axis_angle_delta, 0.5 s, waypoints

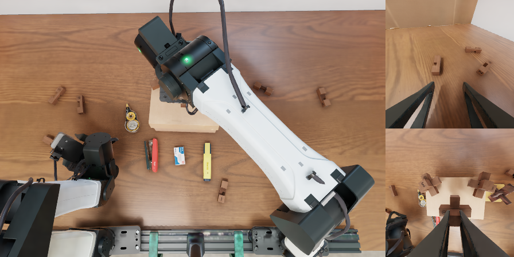R 369 27 198, 31 5 -95, -3 -100 -7, 18. L 267 367 42, 49 76 -42, 86 -51 8, 52. Camera 145 4 705, 25 1 -97, 0 -100 -1

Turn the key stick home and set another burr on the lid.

right position: 0.0 0.0 0.0; rotation: 0.62 -0.78 0.00 0.1; gripper: 0.0
left position: -1.6 1.5 -0.8; rotation: 0.54 0.71 0.46 5.8; gripper: 5.2
